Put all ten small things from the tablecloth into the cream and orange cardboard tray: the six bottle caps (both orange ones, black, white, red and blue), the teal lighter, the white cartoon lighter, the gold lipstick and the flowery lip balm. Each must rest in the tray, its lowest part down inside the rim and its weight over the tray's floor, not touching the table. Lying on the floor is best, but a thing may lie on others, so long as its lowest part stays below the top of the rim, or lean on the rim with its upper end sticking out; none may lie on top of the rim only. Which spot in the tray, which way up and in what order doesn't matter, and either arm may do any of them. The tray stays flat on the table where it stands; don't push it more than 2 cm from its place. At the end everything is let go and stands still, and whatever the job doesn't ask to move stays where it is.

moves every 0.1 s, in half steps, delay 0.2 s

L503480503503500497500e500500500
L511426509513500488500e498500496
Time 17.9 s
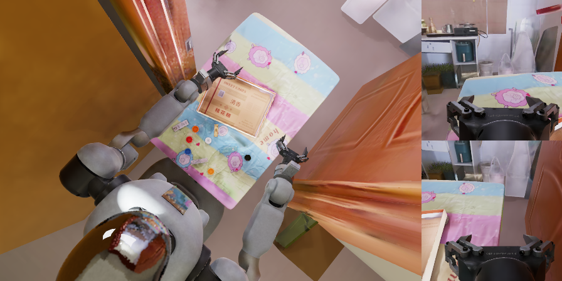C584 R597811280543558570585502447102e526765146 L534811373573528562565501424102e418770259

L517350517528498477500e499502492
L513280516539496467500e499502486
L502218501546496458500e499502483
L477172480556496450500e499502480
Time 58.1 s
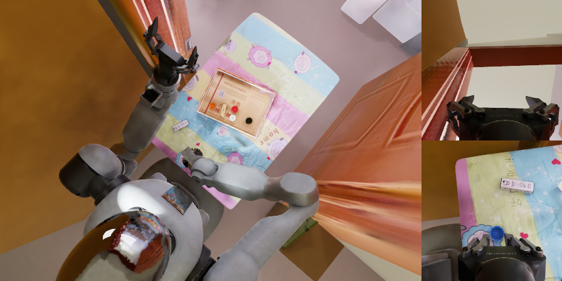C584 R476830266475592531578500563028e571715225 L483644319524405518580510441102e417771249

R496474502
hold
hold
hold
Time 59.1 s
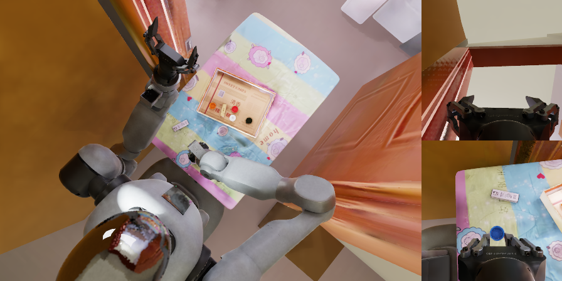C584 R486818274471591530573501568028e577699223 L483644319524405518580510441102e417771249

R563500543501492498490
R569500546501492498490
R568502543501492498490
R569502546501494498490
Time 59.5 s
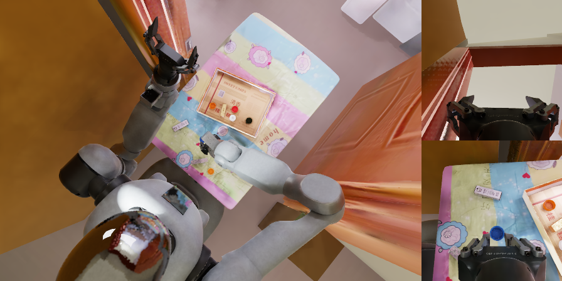C584 R498818282469591528568501574028e578691223 L483644319524405518580510441102e417771249

R567502545501494498490
R569502546501492498490
R567502545501492498490
R567500545501492498490
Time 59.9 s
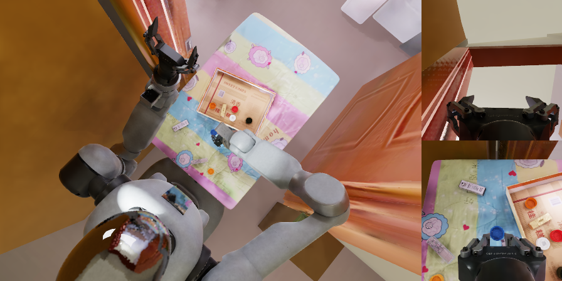C584 R509818289467591526564501577028e578687224 L483644319524405518580510441102e417771249

R564500545500492497490
R566500546501492496490e503512497
R564502545503492497490e505520494
R563504543502494501490
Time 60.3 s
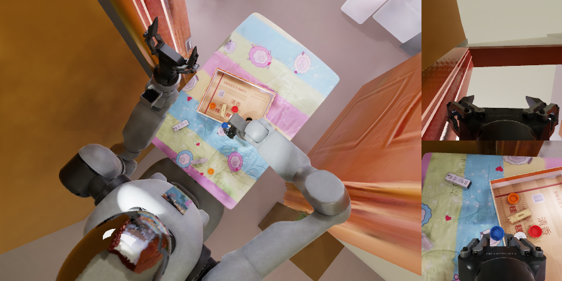C584 R521818297467591524558500582028e578686225 L483644319524405518580510441102e417771249

R560514544502494501490
R561524542501492498490
R551544530500494497490
R545554528500496497490e484564510
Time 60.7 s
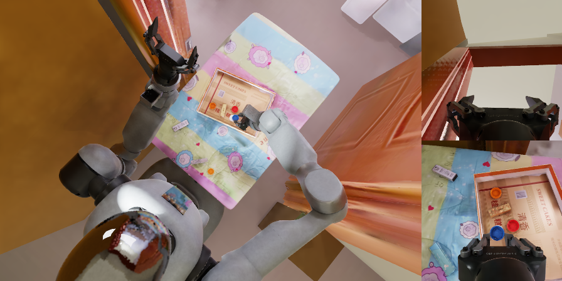C584 R532820305464591522553500585028e577691226 L483644319524405518580510441102e417771249

R524552515e489564501
R511540512
R500520506500500503514
R499506504500498500513
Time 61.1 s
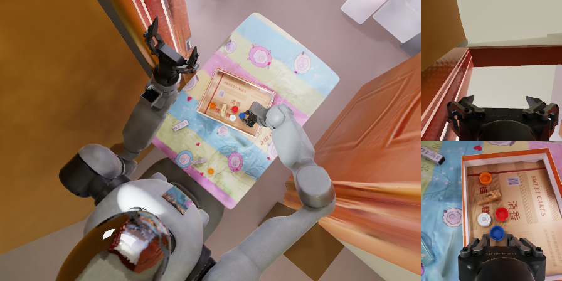C584 R539830308465591521552500586028e574699227 L483644319524405518580510441102e417771249

R499500504500498500511
R496498502
hold
hold
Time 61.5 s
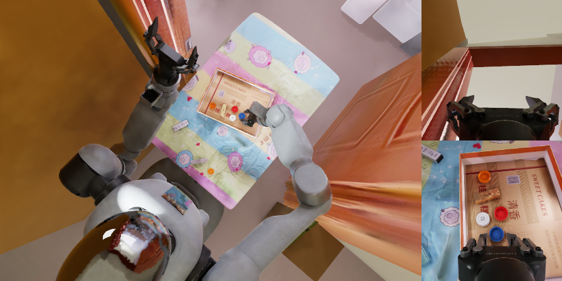C584 R539831309465591521551500586039e574699227 L483644319524405518580510441102e417771249

hold
R496456489
R494412479
R493396462
R484406442e552432431
R482450453e533468449
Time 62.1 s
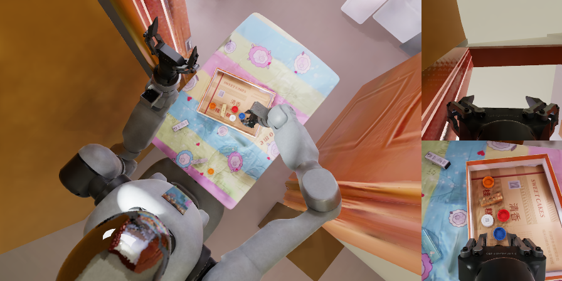C584 R539817305465591522551499586040e578692223 L483644319524405518580510441102e417771249

R486482485
R497498500
hold
hold
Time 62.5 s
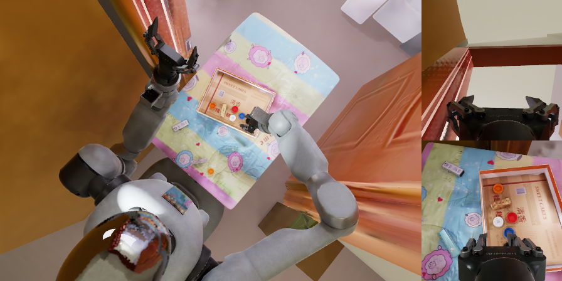C584 R536811299464591521551500586040e583686217 L483644319524405518580510441102e417771249

R495500496502496501500e502504494
R480502486503486505500e506518487
R459506468505470512500e510534479
R451510447505458515500e512548471
R458516429504452514500e513556464
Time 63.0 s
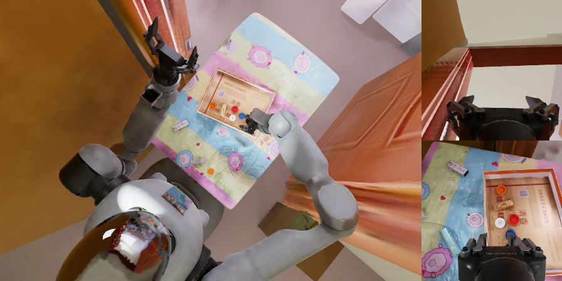C584 R533811296459589519540499592040e584690214 L483644319524405518580510441102e417771249

R474520417501450511500e511558459
R492526411499450507500e508556460
R509526418500456503500e507548461
R516524432500466500500e505538467
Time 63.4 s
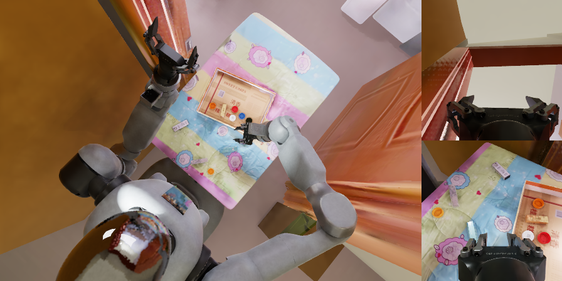C584 R528816277449586500499499600040e586700207 L483644319524405518580510441102e417771249

R514516456498480499500e503524479
R503506481497492500500e501510493
R498500496
hold
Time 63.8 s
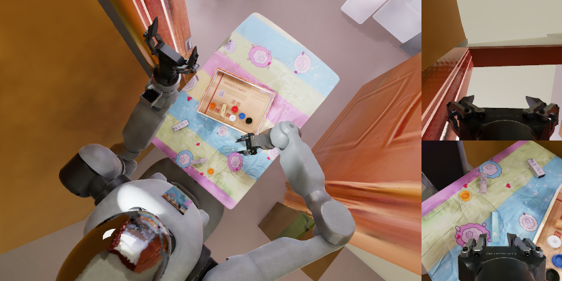C584 R530819270450586493486500599040e587706203 L483644319524405518580510441102e417771249

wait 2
R486522498
R474544496
R467556493
R471558491
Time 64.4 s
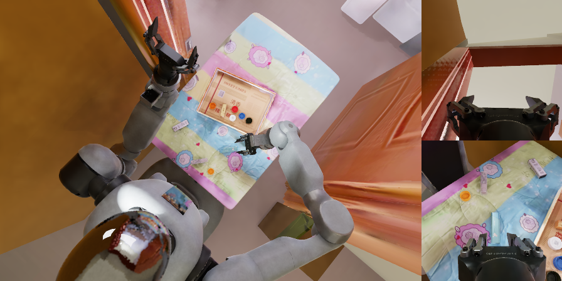C584 R527824270450586493486500599040e585709204 L483644319524405518580510441102e417771249

R478546495
R485534493
R495516496501502498460
R500508497501500498460
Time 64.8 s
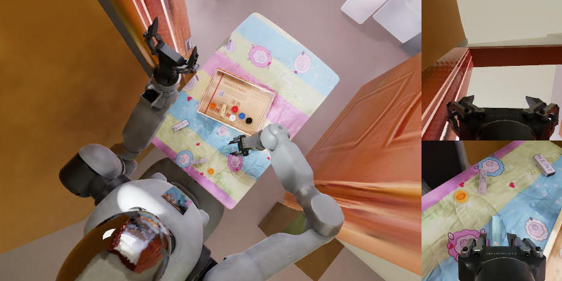C584 R522831269449586493486500599040e583713206 L483644319524405518580510441102e417771249

R503502497500500500472
R503502497500500500477
R503502497500500500477
R503502497498500499477
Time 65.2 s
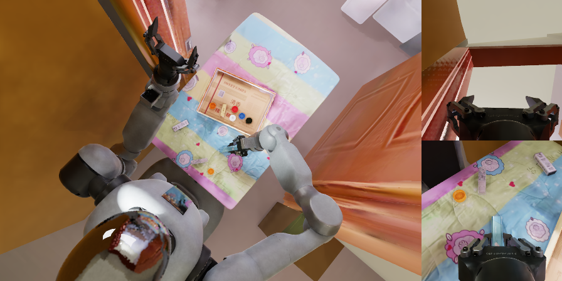C584 R522832269450586493486499599023e583712206 L483644319524405518580510441102e417771249

R501458498
R501412498
R500428506
R499472507
R497498497
hold
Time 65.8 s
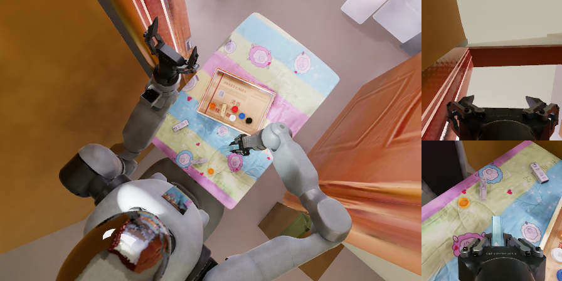C584 R523821269450587493486500599023e586707204 L483644319524405518580510441102e417771249

hold
R513492522500508500490
R528486548500516500490
R540486566503520500490
R541488569503520500490
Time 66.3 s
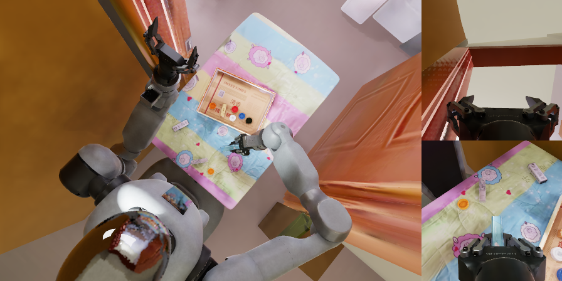C584 R525820272450586495491501600023e585708205 L483644319524405518580510441102e417771249

R540494566500520500490
R540496566500518500490
R540500566501518498490
R540500566501520498490
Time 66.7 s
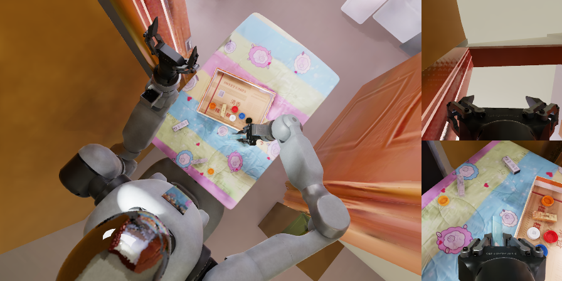C584 R532818285449586502505500600023e584708208 L483644319524405518580510441102e417771249

R538498567500520500490
R539498565500520500490
R540500566501520498490
R539500565500520500490
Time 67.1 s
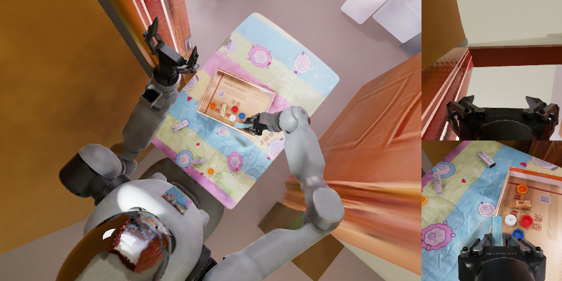C584 R540818298450586509518500598023e580710213 L483644319524405518580510441102e417771249

R537508564500520500490
R539518562501520498490
R531540547500518500490
R521554537500514500490
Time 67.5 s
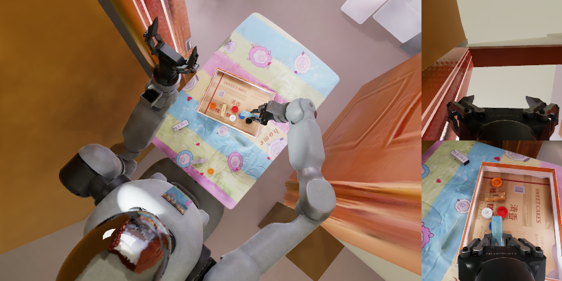C584 R548820310452586516532500595023e575714220 L483644319524405518580510441102e417771249

R511552518500508500490
R505540510
R505520507500502500514
R502506504500500500512
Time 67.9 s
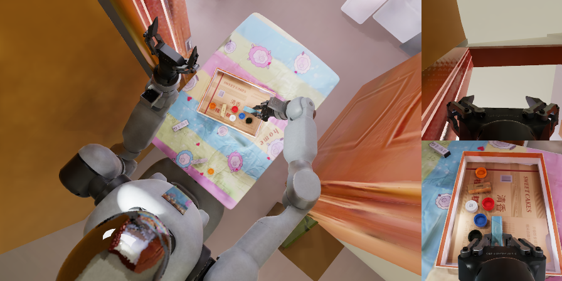C584 R550830314453586519537500593023e568719225 L483644319524405518580510441102e417771249

R500500503500500500510
hold
hold
hold
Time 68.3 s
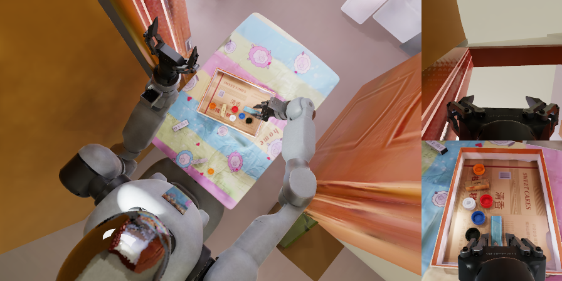C584 R551831315453586519537500593034e568719225 L483644319524405518580510441102e417771249

hold
R492456493
R485412484
R468392473504498501505
R451402458504496501505e568450424
R461446466e536478452
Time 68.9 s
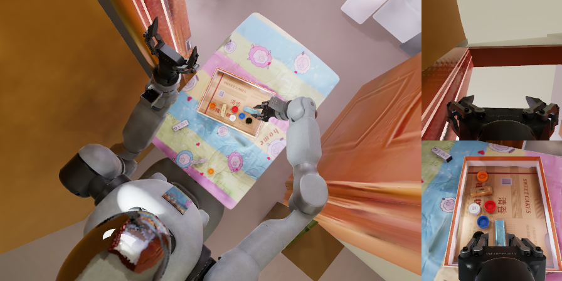C584 R549818312454587519539500592035e575714219 L483644319524405518580510441102e417771249

R481478492
R499496502
hold
hold
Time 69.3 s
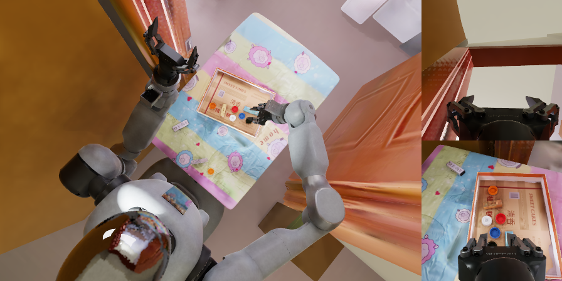C584 R543811307453586519537500593038e581709212 L483644319524405518580510441102e417771249

hold
R482506487501492498500e503496497
R428524449504472501500e505488497
R361544386506448508500e508482497
R319552318501434517500e510478495
R313538276496436526500e508476497
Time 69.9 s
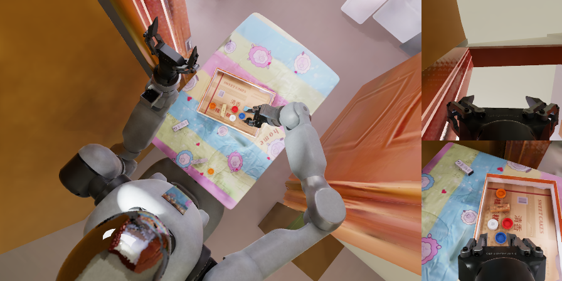C584 R530815298449585513519496598038e582707212 L483644319524405518580510441102e417771249

R343516281492448528500e508478497
R402502342490468521500e505484497
R461498429495488509500e503492500
R495498485
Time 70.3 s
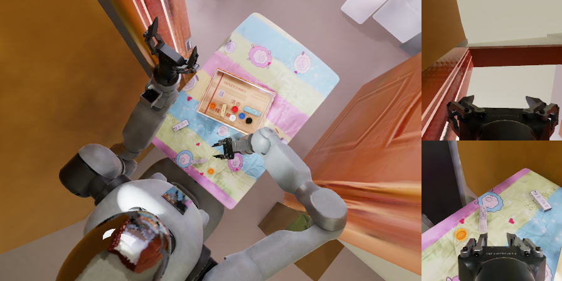C584 R499820258434574489483500599038e584703211 L483644319524405518580510441102e417771249

hold
hold
hold
hold
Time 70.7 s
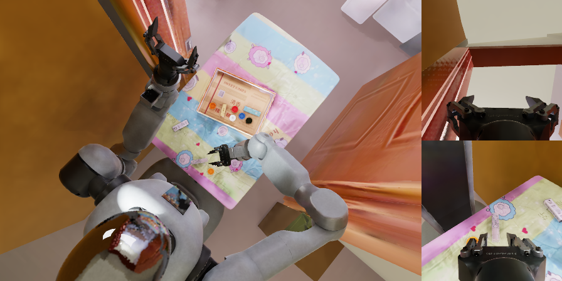C584 R499820257434574489483500599038e583704211 L483644319524405518580510441102e417771249

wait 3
R483520498
R466538494
R456550486
R458550488
R470538492
R478528495
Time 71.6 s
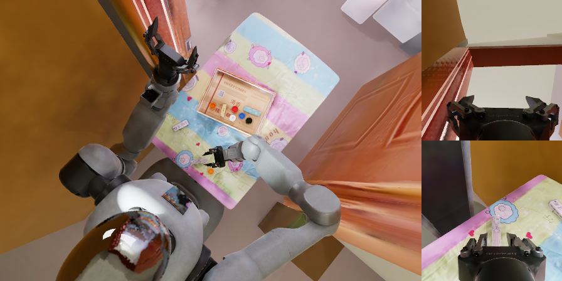C584 R490829255433574489483499599038e580709214 L483644319524405518580510441102e417771249

R490516499498498499461
R497508500498498499461e497514495
R502504501500500500473e502510491
R502502501500502500482
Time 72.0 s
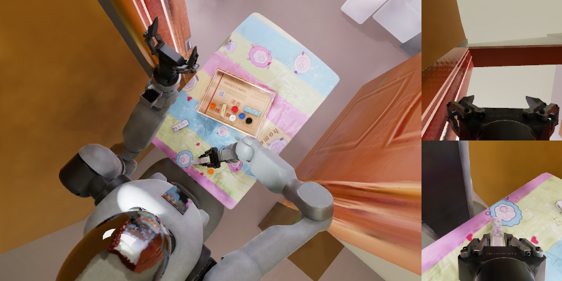C584 R488831255434574487482500598019e579712215 L483644319524405518580510441102e417771249

R502502501500500500481
R502502501500500500481
R503458500
R500412500
R497428503
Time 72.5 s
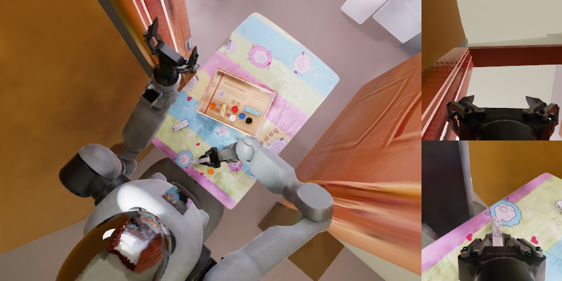C584 R489829254434574488483501598019e579711214 L483644319524405518580510441102e417771249

R495470503
R498496496
R498498499
hold
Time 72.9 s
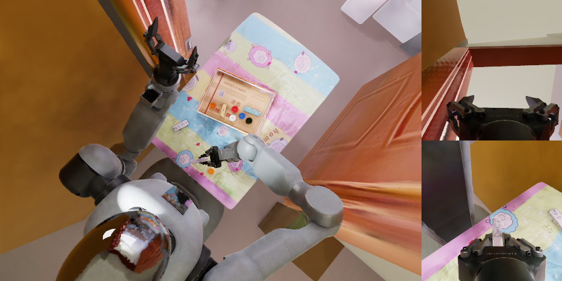C584 R489820255434574488482500598019e582706213 L483644319524405518580510441102e417771249

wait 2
R508492525500508500490
R515484553500518500490
R527488570501522498490
R528492574501522498490
R528496574501522498490
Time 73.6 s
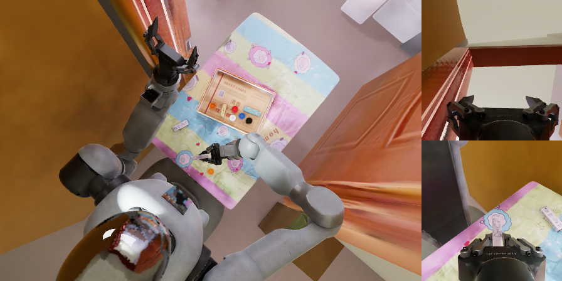C584 R491818264432574495494501600019e582706212 L483644319524405518580510441102e417771249

R525498575501520498490
R522500572503520500490
R524502573503520500490
R527502570500522500490
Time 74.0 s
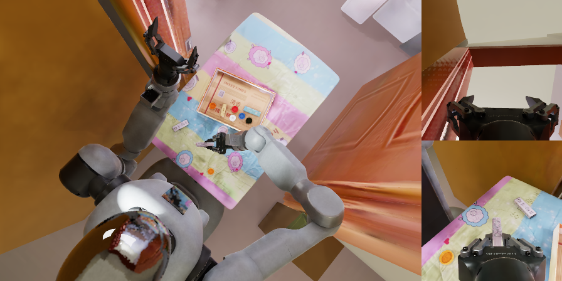C584 R496817277433574504507500600019e582706213 L483644319524405518580510441102e417771249

R525502572500522500490
R525502572501522498490
R524500573501520498490
R522500572501520498490e489522506
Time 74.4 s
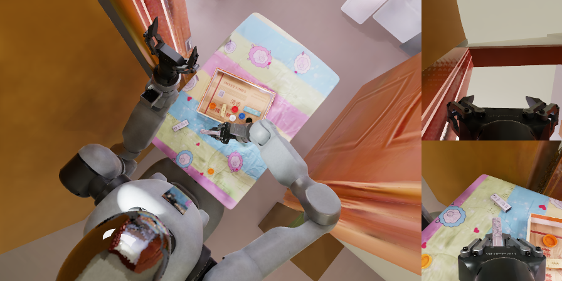C584 R501818291434574514522501598019e580709215 L483644319524405518580510441102e417771249

R524500573501522498490e488526505
R522500569502522501490
R522500572502522501490
R525502572500520500490
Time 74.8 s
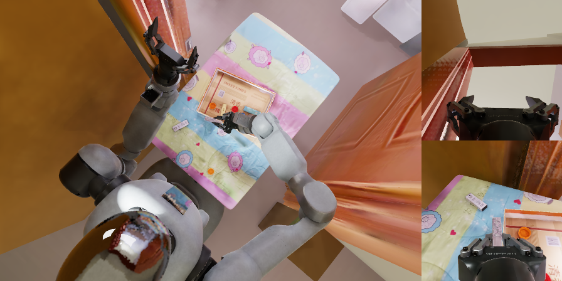C584 R505818304437574524536500593019e578712217 L483644319524405518580510441102e417771249

R525500572501520498490
R527500573501522498490
R525500572500522500490
R524510568500522500490
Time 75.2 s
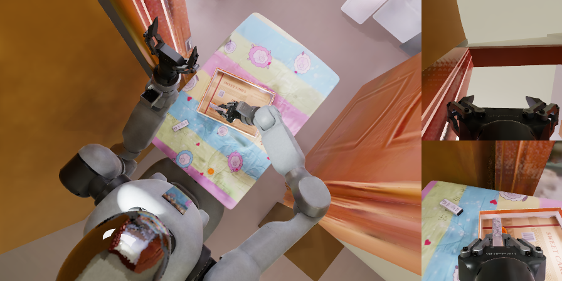C584 R510818318442574533550500587019e574715220 L483644319524405518580510441102e417771249

R524520568503522500490
R519542551500518500490e463544516
R514556539500514500490
R507552519500508500490
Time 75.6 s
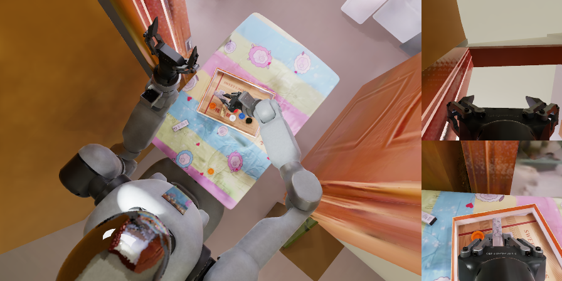C584 R514822331447574541561500579019e569719224 L483644319524405518580510441102e417771249

R505542510
R506522505500502500514
R503510500500500500512
R502502501501500498510
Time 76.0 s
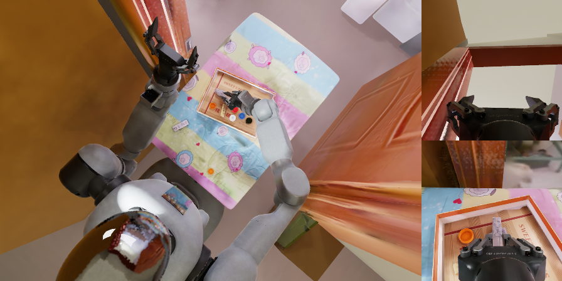C584 R515830334448574543564500577020e563725226 L483644319524405518580510441102e417771249

R500502500
hold
R503502500
R503502500
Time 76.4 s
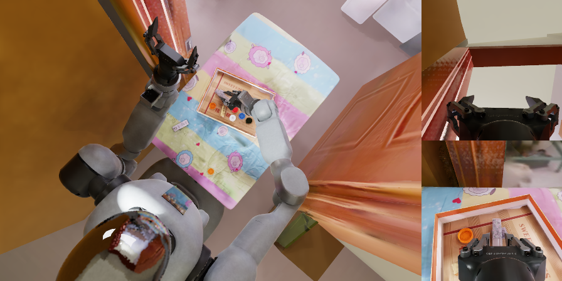C584 R515830334448574544564500577030e564725226 L483644319524405518580510441102e417771249

R494458492
R485414484
R463392473502498501540
R445398460503498503540
R455440469502496504540e527490468
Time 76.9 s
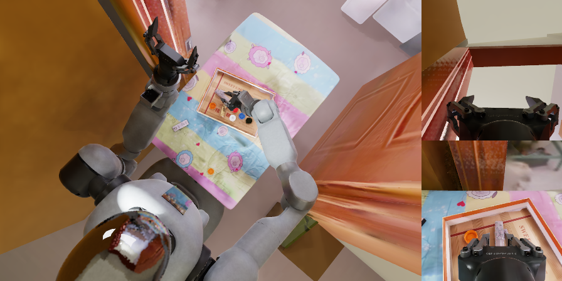C584 R512816329450575544565499576050e571720221 L483644319524405518580510441102e417771249

R478474489500496503540e506504487
R496496502500500500528
R499498502502500501515
hold
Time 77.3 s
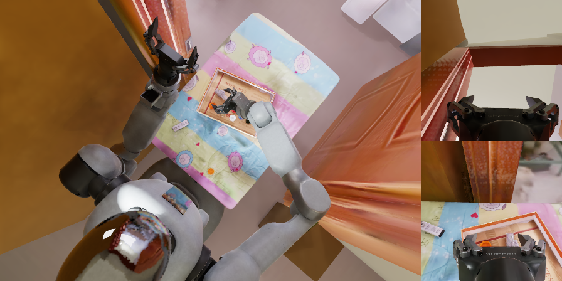C584 R508811326449574543564500577095e575717218 L483644319524405518580510441102e417771249

hold
hold
hold
hold
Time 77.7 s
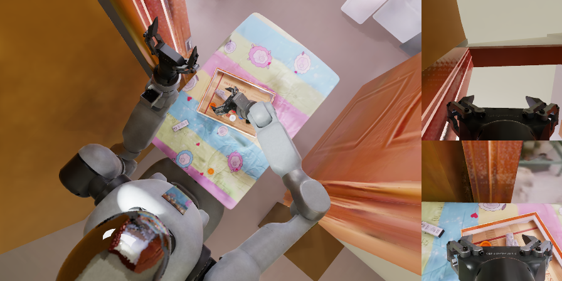C584 R508810327448574543564500577098e575718217 L483644319524405518580510441102e417771249

R496500499e500500500
R484504497502502501500e500504497
R471510494503506500500e498508496
R453518484504508501500e498512493
R440522475503508503500e497516492
R432526465503510503500e497518492
R429524457503512503500e496520489
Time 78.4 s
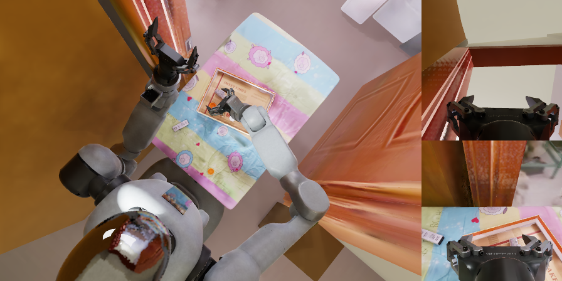C584 R501813326451572549569497573098e575720216 L483644319524405518580510441102e417771249

R425524446502512504500e496522486
R426524439499514504500e495522488
R428522430497514503500e495522488
R433518421496514502500e495522488
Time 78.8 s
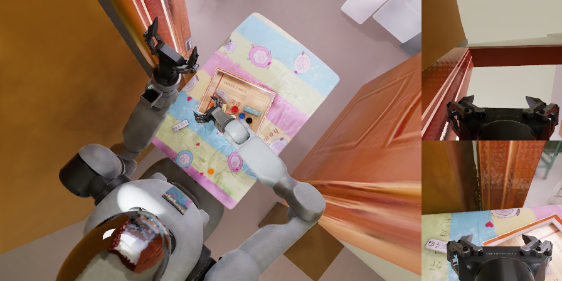C584 R488817318456569557577497564098e574724214 L483644319524405518580510441102e417771249

R441518418494514500500e496520486
R448516416494512500500e495520488
R457512418493512499500e495518488
R466508426493510499500e496514489
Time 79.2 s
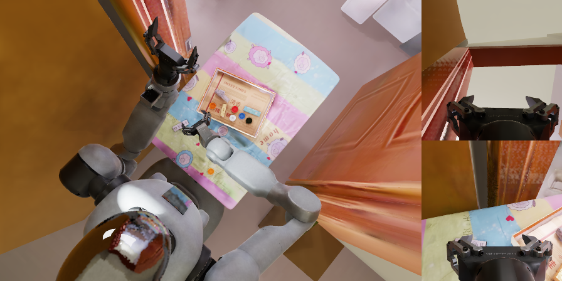C584 R477820303462571560584498555098e573728211 L483644319524405518580510441102e417771249

R473506437493506499500e497512492
R482506450496506499500e498508493
R491504468e498506496
R493504484e498502499
